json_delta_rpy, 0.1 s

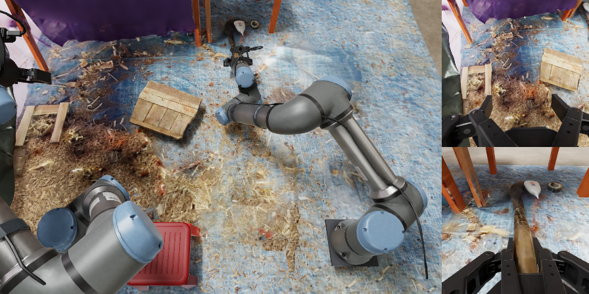R 866 -74 45, 84 7 -53, 9 -100 0, 32. L 370 530 477, 48 -1 -88, -1 -100 1, 88. Camera -152 17 1143, 44 -2 -90, 1 -100 2

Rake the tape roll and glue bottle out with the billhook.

{"right": {"position": {"x": -6.3, "y": -2.1, "z": 0.0}, "grip": 0.00}}
